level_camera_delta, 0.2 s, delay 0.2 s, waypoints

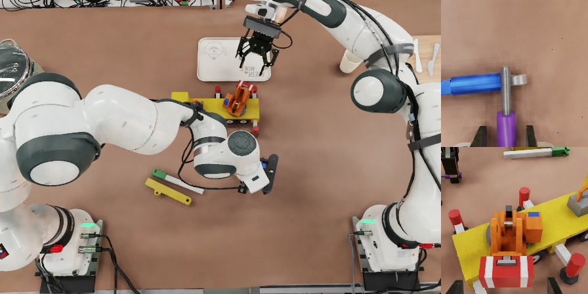R 97 890 625, -32 68 -66, -90 -1 43, 74. L 83 1019 251, 11 99 -4, -26 0 -96, 38. Camera 1033, -1 94 35, 100 1 0

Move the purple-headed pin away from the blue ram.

R501501499499499499501 L501501499500500500501
